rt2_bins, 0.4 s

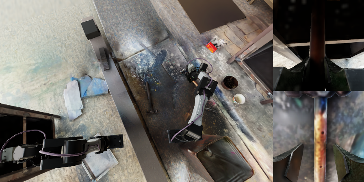R 502 -509 104, 46 10 -88, 48 -87 15, 60. L -8 682 485, -7 94 -34, 100 8 3, 24. Camera 40 44 1271, 31 -1 -95, -9 -100 -1

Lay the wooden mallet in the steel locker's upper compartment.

0 128 128 128 128 128 128 78 115 170 114 131 126 140 255
